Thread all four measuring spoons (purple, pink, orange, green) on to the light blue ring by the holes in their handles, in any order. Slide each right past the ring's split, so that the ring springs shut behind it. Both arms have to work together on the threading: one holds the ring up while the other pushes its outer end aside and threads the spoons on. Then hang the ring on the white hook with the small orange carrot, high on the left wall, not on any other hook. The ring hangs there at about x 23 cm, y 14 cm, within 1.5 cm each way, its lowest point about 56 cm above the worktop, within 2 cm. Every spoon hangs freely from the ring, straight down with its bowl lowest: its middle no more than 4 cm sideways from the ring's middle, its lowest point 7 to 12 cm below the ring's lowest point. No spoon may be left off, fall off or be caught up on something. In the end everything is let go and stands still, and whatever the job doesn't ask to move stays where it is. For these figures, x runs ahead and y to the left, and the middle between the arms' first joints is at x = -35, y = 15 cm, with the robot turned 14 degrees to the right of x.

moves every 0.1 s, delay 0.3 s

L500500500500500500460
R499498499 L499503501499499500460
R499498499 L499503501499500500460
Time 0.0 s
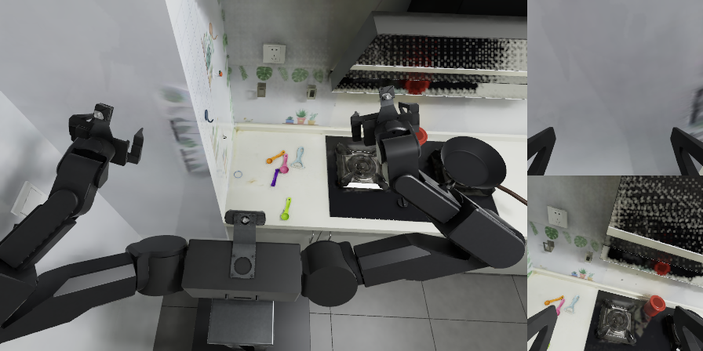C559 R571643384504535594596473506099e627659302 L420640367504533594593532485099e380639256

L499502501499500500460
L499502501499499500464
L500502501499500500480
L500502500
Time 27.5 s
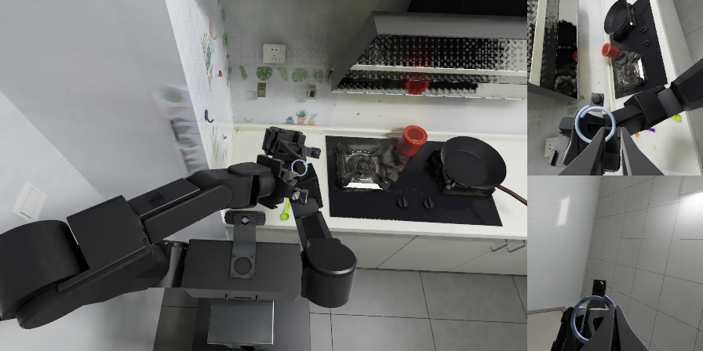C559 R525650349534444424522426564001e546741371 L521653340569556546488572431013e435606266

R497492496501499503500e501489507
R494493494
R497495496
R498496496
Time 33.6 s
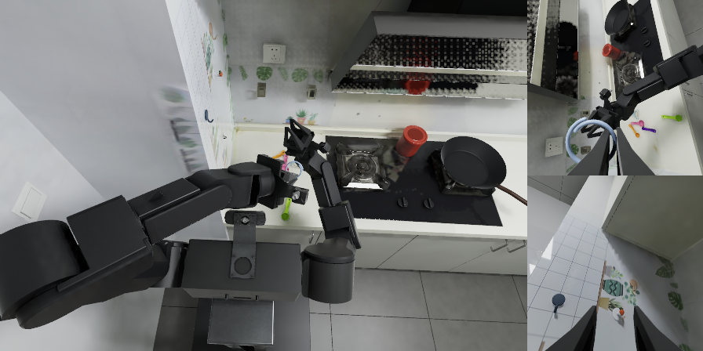C559 R522687408456412517548492587031e581759341 L521653340569556546488572431006e435606266

R500513510494502497500
R500511508495502498500
R500510507496502498500
R499511507495502498500
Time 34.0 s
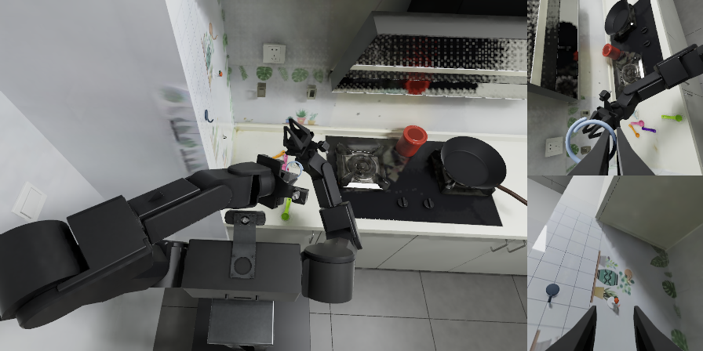C559 R521689411453415522549495587031e582759341 L521653340569556546488572431006e435606266

R500511508495502498500
R501508504497501499500
R501505503
R501505502
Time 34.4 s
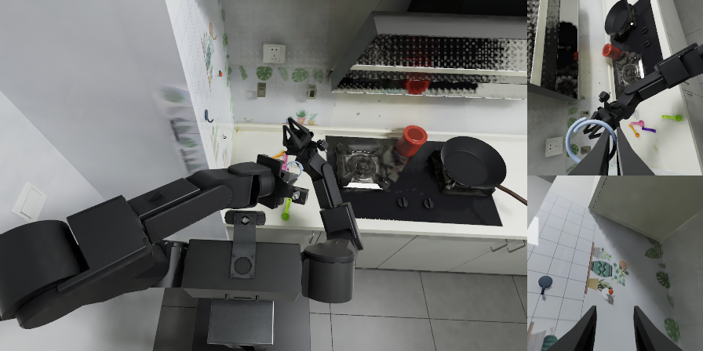C559 R521691413451417528551498586031e582759340 L521653340569556546488572431006e435606266

R501505502
R501505502
R501505502
R501504502
R501502502
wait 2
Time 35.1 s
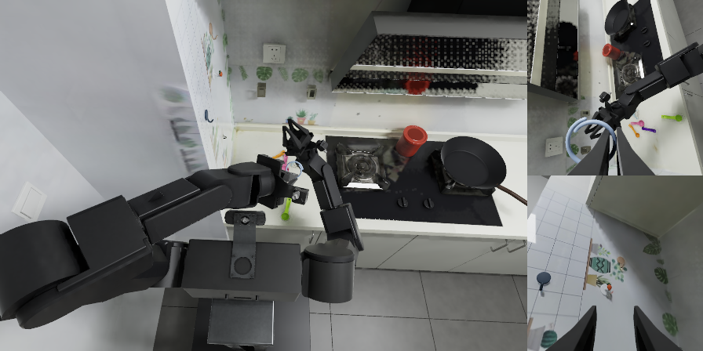C559 R521693414450418529552499586031e583760339 L521653340569556546488572431006e435606266

R498512510494502495500
R495523520487505490500
R496530523485506489500
R496530520486505490500
R497517511492503494500
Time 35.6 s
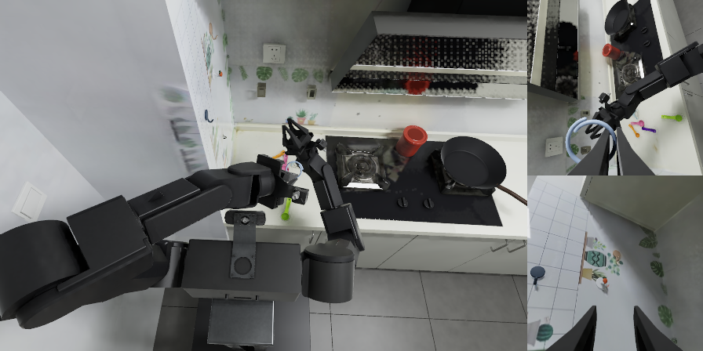C559 R520696417448423536554503584031e583759339 L521653340569556546488572431006e435606266

R498517510492503494500
R496524516489504491500
R497516509493502495500
R498518511492503495500
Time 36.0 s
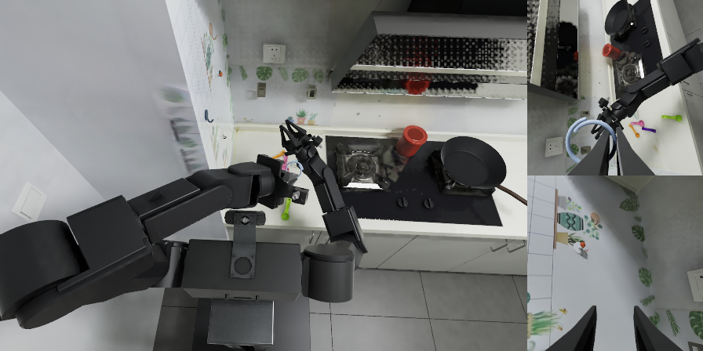C559 R519707425442438553561511579031e585759337 L521653340569556546488572431006e435606266

R497526517488505491500
R497518510492502494500
R498518509492503494500
R499526515488505491500
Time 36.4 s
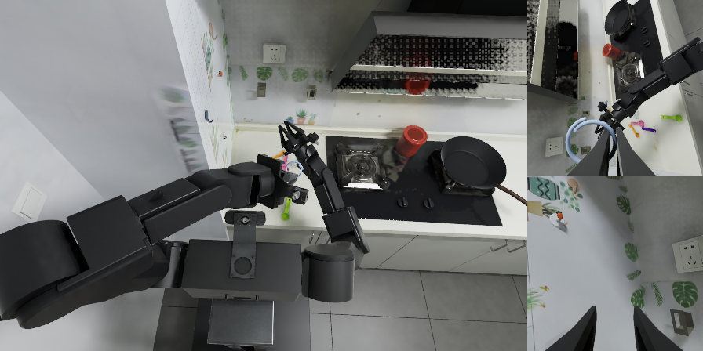C559 R518715431440453565566516573031e586759337 L521653340569556546488572431006e435606266

R497530514486505491500
R498532515486506490500
R498531514487505490500
R497530514486505491500
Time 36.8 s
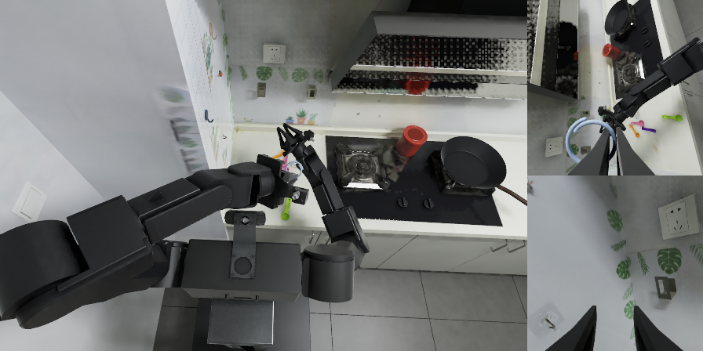C559 R518728438441475577574521564031e586759337 L521653340569556546488572431006e435606266

R497529514486506491500
R496528513487505492500
R493525513487505493500
R492524513487505492500
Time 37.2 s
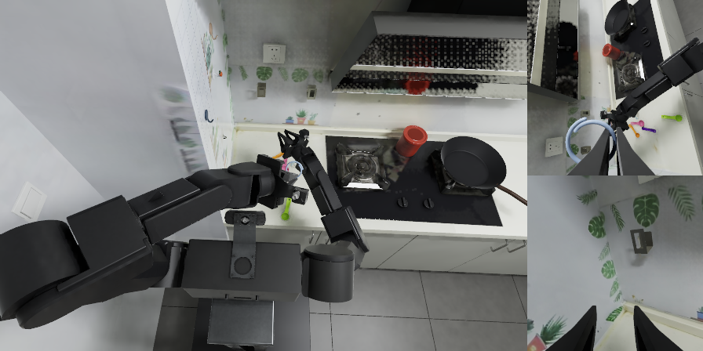C559 R521745443447504585583523551031e585759338 L521653340569556546488572431006e435606266

R493523511487505493500
R494524510487506493500
R494524509487506493500
R493524509486506493500
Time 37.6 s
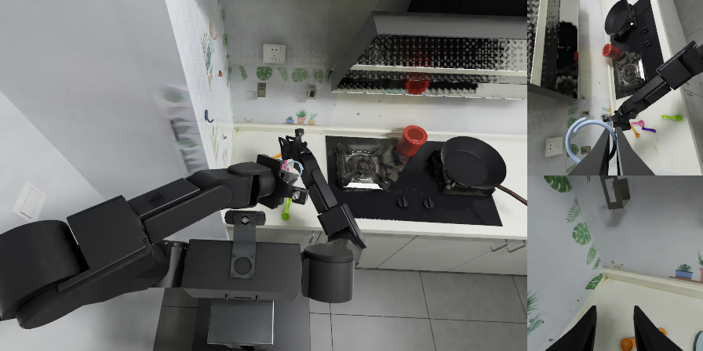C559 R522757447456526586589523539031e583758341 L521653340569556546488572431006e435606266

R494523509486506493500
R494523510487506494500
R495523508487507494500
R495524506486507494500
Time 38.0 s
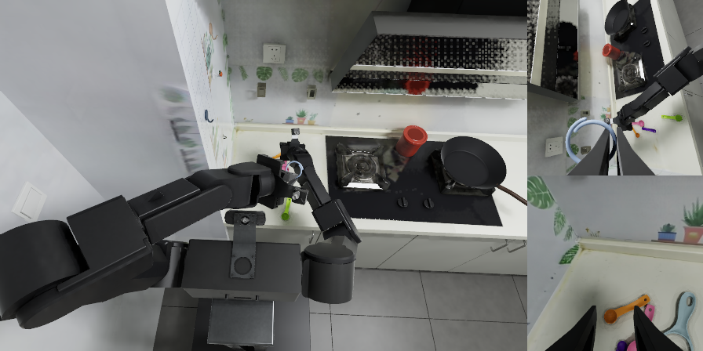C559 R525772450471553580596519522031e578757346 L521653340569556546488572431006e435606266

R495522504486507494500
R496520504486508494500
R496520504486508494500
R495521504486508494500
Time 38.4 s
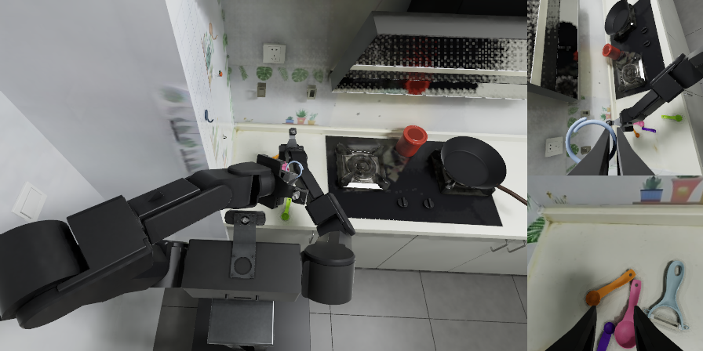C559 R527784451486572568599512507031e573755352 L521653340569556546488572431006e435606266

R495521504488507495500
R494518504491505496500
R494514503493504497500
R492510503496502499500
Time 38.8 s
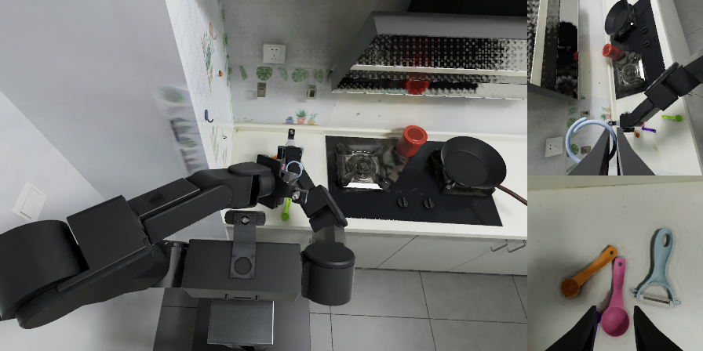C559 R530794451500585553600504492031e566753358 L521653340569556546488572431006e435606266

R491506504
R490505503499500500500
R490503502
R487501503
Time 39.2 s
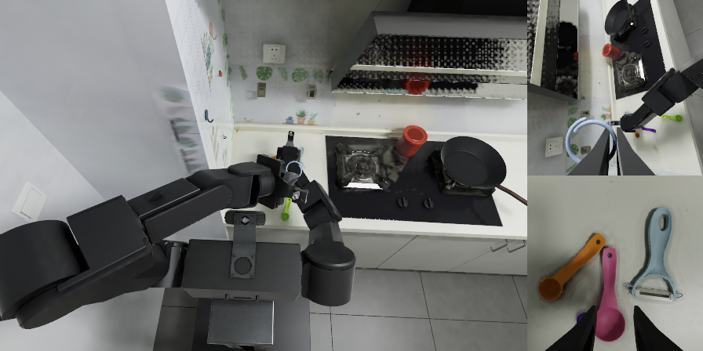C559 R531801451505589546599500487031e562751361 L521653340569556546488572431006e435606266

R488498504
R488499503
R488501503
R487501503
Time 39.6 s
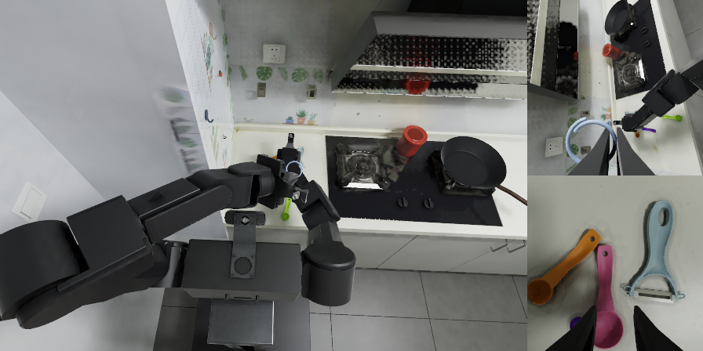C559 R532804451507589544599499486031e561751361 L521653340569556546488572431006e435606266

R487499502
R487496502
R487495503
R487495502
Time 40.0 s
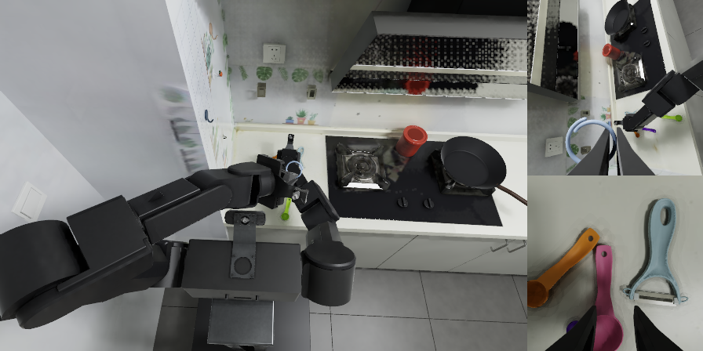C559 R532806451508589544599498487031e560751361 L521653340569556546488572431006e435606266

R490495503
R496495503
R499496502
hold
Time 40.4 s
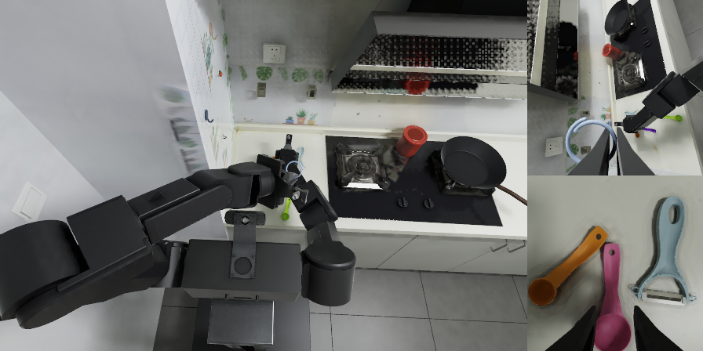C559 R529806451506589545599500488031e559751361 L521653340569556546488572431006e435606266

hold
hold
L500500501e499500501
L498502503501501501500e499499503
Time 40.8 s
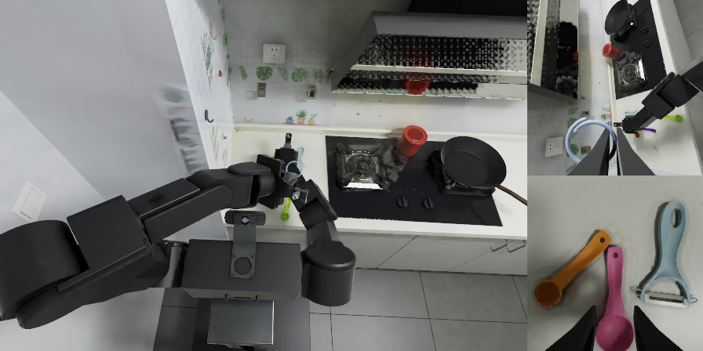C559 R529805451506589545599500487031e559751362 L521653340569556546488572431006e435606267

L496504505502501503500e498498506
L495507508503501505500e498497510
L493508511503502506500e497496513
L492509512504503507500e496495515
L490509514505503508500e494495517
L488512515505503509500e494495519
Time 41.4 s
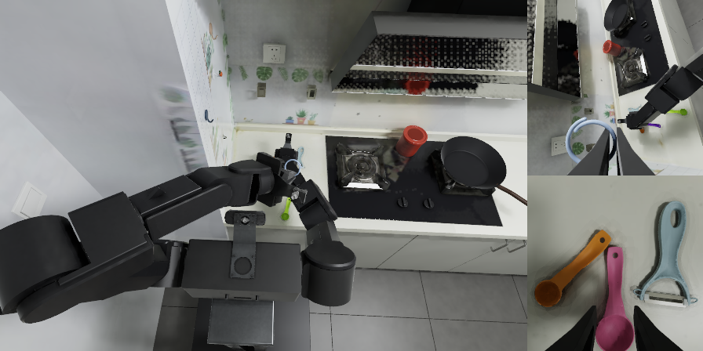C559 R529805451506589545599500487031e559751362 L520655343567557548482575436006e435605270

L487514517506504509500e494495521
L486516518507505510500e493495523
L485518518507505512500e493495526
L486518519507506512500e493496527
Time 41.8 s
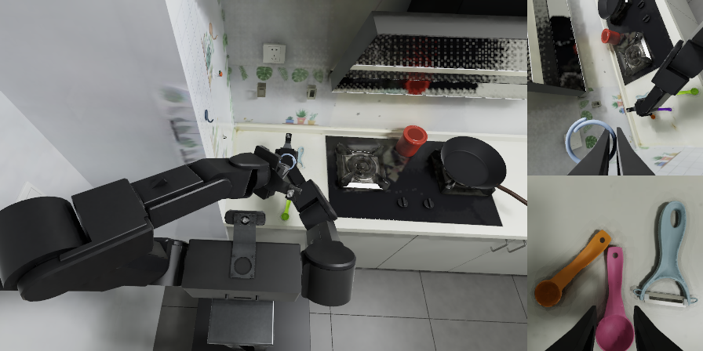C559 R529805451506589545599500487031e559751362 L516658350562560551469578446006e434603276

L487517519508507511500e493496528
L487517519508507511500e492497529
L488518519508508512500e492498531
L490518519509509511500e492499532
